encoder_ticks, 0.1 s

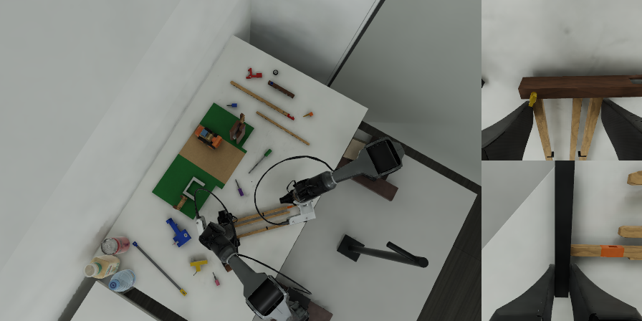R joints 54 101 -53 4 48 -85, 163 -66 24, -3 -1 -100, 71 70 -3, 12. L joints -16 113 -73 -17 63 -52, 306 154 29, -21 -19 -96, 70 -71 -1, 65. Camera 291 131 1440, 8 -14 -99, -86 -50 0
2662,3192,1443,2088,2597,1085,12,1866,3336,1221,1850,2767,1456,65

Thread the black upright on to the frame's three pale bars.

2657,3216,1408,2089,2598,1083,0,1860,3336,1223,1848,2767,1457,25
